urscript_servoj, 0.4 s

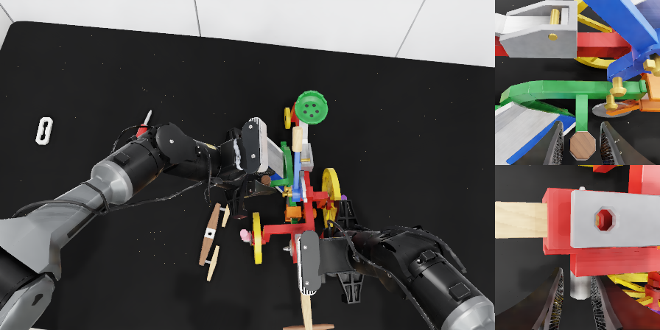R joints 31 85 -50 9 39 -75, 255 -116 74, 21 29 -93, 95 15 26, 19. L joints -28 112 -77 -55 43 91, 359 -18 73, 10 -70 -70, -99 -15 1, 26. Camera 103 -8 800, 36 3 -93, 9 -100 0
servoj([0.5412, 1.4793, -0.8646, 0.1619, 0.6870, -1.3140]) # right
rq_move(207) # right
servoj([-0.4969, 1.9553, -1.3460, -0.9601, 0.7463, 1.5968]) # left
rq_move(189) # left

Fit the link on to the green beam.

servoj([0.5235, 1.3947, -0.9121, 0.1449, 0.8163, -1.3001]) # right
rq_move(208) # right
servoj([-0.4380, 1.8652, -1.3256, -0.8954, 0.8325, 1.5591]) # left
rq_move(192) # left
